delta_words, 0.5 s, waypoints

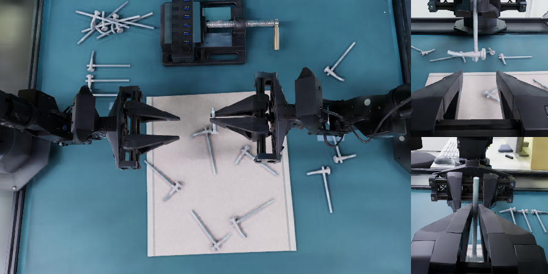R 4 592 167, -100 -1 1, 1 0 100, 3. L -81 642 162, 100 -1 1, 1 0 -100, 29. Camera 784, -3 97 22, 100 3 0

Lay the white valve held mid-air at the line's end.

R left 8 up 7 near 4 tipleft 2 close 3 L right 1 up 2 near 1 tipaway 0 open 1
